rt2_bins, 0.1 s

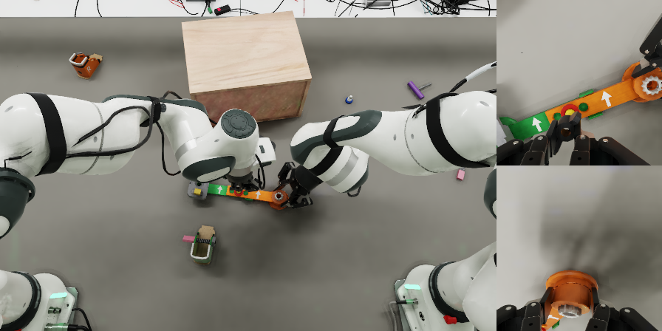R 273 -128 21, -18 50 -85, -94 -34 0, 47. L 293 -2 72, 0 1 -100, -52 -85 -1, 23. Camera -60 -3 1028, 40 -3 -92, -3 -100 2

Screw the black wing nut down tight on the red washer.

0 128 128 128 128 128 128 236 128 128 128 128 128 128 255
